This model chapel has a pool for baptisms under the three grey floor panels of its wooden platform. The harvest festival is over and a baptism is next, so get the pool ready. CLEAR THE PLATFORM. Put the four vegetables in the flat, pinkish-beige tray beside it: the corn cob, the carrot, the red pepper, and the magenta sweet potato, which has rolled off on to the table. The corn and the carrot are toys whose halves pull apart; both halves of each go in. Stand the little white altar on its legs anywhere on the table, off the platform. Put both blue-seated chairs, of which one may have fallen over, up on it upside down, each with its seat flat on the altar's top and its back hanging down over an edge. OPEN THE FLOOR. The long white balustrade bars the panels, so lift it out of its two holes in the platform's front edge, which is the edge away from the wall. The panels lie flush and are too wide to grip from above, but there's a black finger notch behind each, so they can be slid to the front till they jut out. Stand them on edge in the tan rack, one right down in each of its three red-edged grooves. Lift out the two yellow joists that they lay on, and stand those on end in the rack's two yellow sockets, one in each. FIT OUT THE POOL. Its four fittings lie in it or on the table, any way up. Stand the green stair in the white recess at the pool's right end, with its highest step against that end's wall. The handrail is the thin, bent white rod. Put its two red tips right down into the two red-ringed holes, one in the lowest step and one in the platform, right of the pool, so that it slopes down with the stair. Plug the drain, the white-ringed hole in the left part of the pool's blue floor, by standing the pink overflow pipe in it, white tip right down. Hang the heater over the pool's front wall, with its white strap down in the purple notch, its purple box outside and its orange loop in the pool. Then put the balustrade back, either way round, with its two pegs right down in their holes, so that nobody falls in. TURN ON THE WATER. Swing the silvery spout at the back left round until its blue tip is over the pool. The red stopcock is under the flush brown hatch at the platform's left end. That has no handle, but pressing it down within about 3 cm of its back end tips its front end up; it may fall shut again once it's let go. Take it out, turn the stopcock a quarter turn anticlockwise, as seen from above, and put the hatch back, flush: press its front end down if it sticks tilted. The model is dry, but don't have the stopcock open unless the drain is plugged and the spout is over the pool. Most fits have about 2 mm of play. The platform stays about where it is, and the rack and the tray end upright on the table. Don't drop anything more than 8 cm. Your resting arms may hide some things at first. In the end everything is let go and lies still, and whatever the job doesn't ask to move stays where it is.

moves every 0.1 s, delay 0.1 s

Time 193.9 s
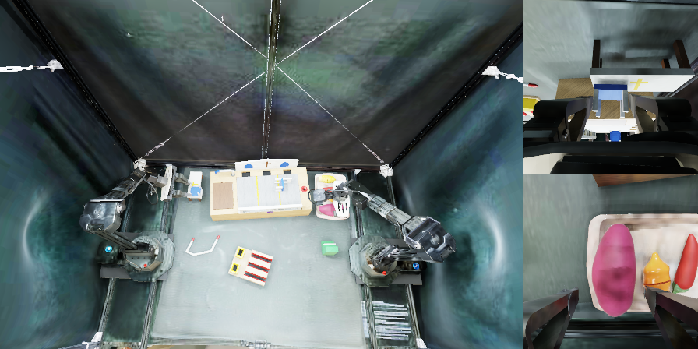C565 R589793348503600497493497400064 L432790365570572502501502400041

L501503501
L501503500
L501503501
L501503501
L501503500
L501503501
L501503501
L501502501
hold
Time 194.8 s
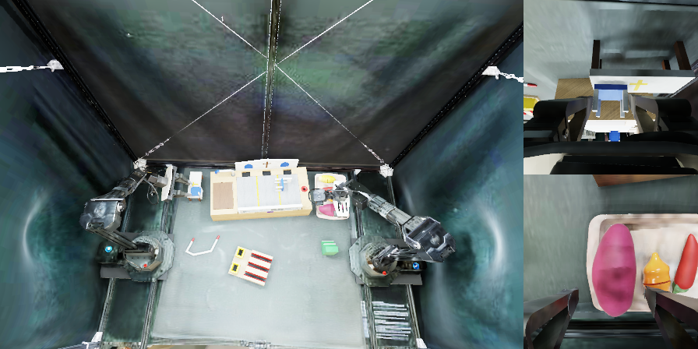C565 R589793348503600497493497400064 L432790365570571502501501400041

hold
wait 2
L500500500500500500518
L500500500500500500518
L500500499500500500516
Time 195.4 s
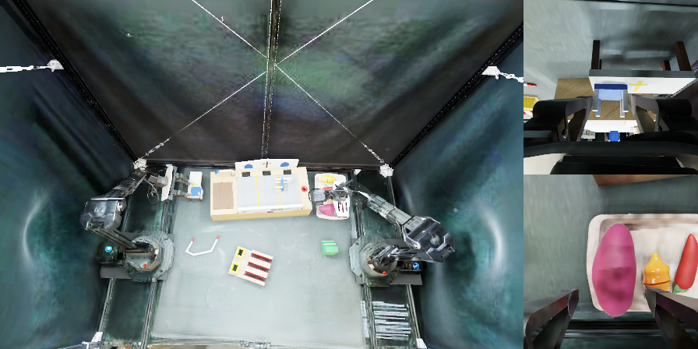C565 R589793348503600497493497400064 L432791365570571502501501400049

hold
hold
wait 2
L487485501
L475471501
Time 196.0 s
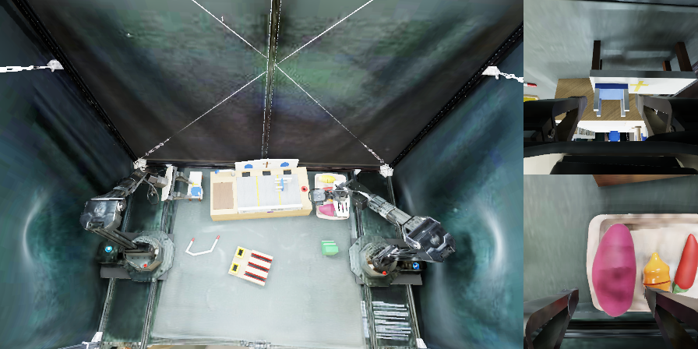C565 R589793348503600497493497400064 L432791365571571501501501400058

L485455503
L503448504501500501500
L525460502502501502500
L537473502502502502500
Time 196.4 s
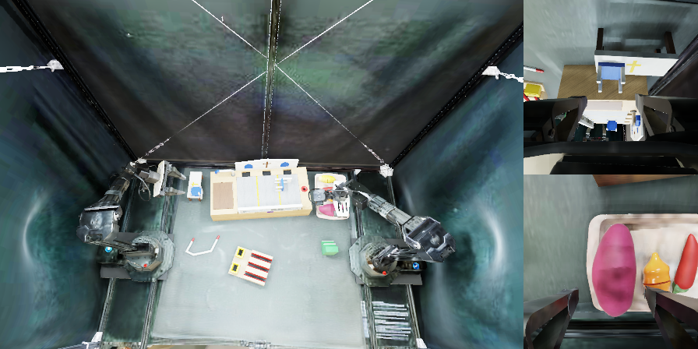C565 R589793348503600497493497400064 L429778365570571502504499400058

L543482502
L530487503
L531489503502500501500
L535490504
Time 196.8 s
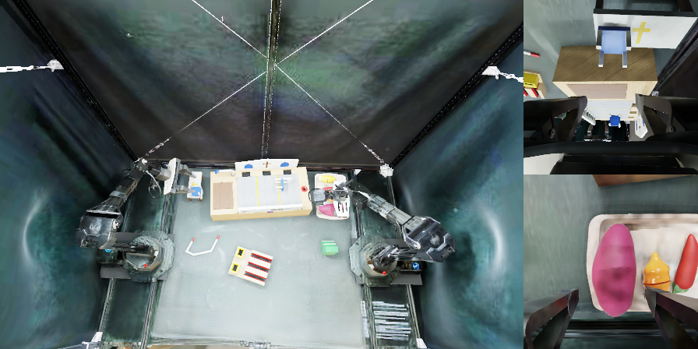C565 R589793348503600497493497400064 L440773365569573501502499400058

L544488504502499501500
L532490502
L532491503502500501500
L535492504
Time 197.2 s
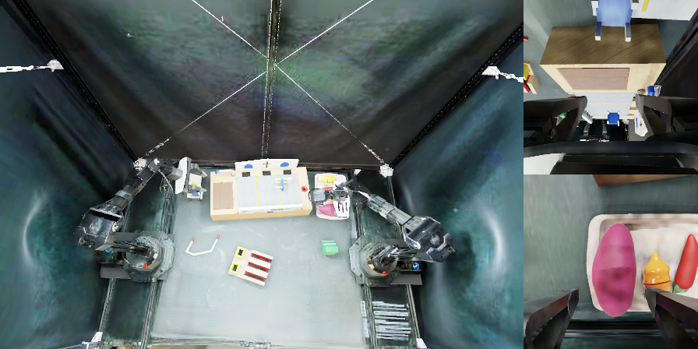C565 R589793348503600497493497400064 L451771366567574502504499400058

L543492503501500502500
L532493501
L532492503
L536492504
